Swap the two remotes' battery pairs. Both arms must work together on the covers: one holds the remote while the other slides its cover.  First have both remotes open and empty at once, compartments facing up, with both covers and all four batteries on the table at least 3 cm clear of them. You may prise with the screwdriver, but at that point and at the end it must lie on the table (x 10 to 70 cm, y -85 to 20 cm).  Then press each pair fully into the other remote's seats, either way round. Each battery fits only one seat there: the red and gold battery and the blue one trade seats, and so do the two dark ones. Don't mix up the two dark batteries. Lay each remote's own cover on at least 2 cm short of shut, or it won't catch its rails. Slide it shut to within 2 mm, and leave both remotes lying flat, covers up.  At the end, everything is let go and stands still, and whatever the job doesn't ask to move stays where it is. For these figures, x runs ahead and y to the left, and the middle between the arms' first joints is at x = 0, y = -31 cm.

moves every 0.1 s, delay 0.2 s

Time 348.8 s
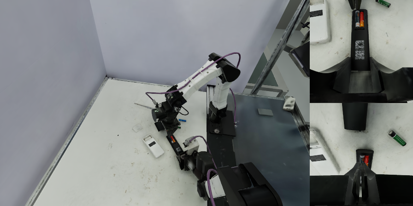C546 R519700381491598516591502541000 L533705356461538584591499542040

R504512502501500495500 L500530478486498497490
R504512502502500495500 L501530478486498497490
R505515501502500494500 L501530479486498497490
R506516501502500493500 L501530478486498497490
R505516502502500494500 L501530478486497497490
R505516501502500494500 L501530478486498497490
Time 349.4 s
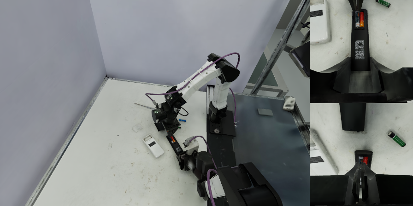C546 R519702382493598516591500541000 L533705356461538584591499542040

R505516501502500494500 L501530478486498497490
R506515501502500494500 L501530478486498497490
R506516502502500493500 L501530478486498497490
R506516502502500493500 L501530478486497497490
R507517502502500493500 L501530478486497497490
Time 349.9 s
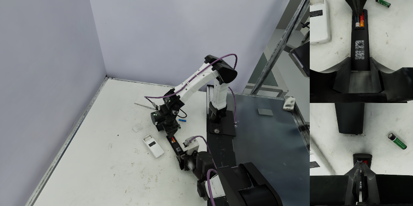C546 R520704382495598517591497541000 L533705356461538584591499542040

R500500500500500500500 L501530478486498497490
L500530478486498497490
R500499500 L500530478486498497490
L501530478486498497490
R505508504502500497500 L501530479486498497490
R509515506503500495500 L501530479486498497490
R512520508505500494500 L501530478486497497490
R512520508505500494500 L501530478486497497490
R515523510506500492500 L501530478486498497490
R516526512506500491500 L500530478486498497490
R518528513507500490500 L500530478486498497490
R519530513507500490500 L501530478486498497490
